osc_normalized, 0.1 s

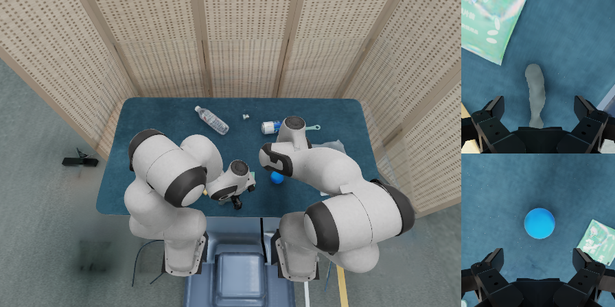R 329 -170 147, -1 0 -100, -39 92 1, 85. L 193 50 25, -5 11 -99, -89 -46 0, 85. Camera -181 22 1218, 46 3 -89, 4 -100 -1

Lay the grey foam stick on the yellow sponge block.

[0.000, 0.000, 0.000, 0.000, 0.000, 0.000, -1.00, 0.007, -0.002, 0.003, 0.000, 0.000, 0.000, -0.91]
